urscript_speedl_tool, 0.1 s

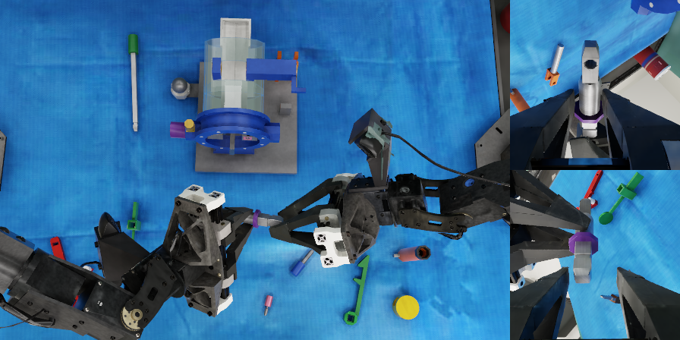R 51 631 68, -91 42 -5, 32 75 59, 30. L 0 633 71, 54 64 55, -6 -62 78, 14. Camera 809, 2 98 21, 100 -2 0

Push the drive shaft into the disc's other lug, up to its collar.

speedl(in_tool([0.000, 0.000, 0.000, 0.00, 0.00, 0.00]), a=5) # right
rq_move(118) # right
speedl(in_tool([0.000, 0.000, 0.000, 0.00, 0.00, 0.00]), a=5) # left
rq_move(255) # left
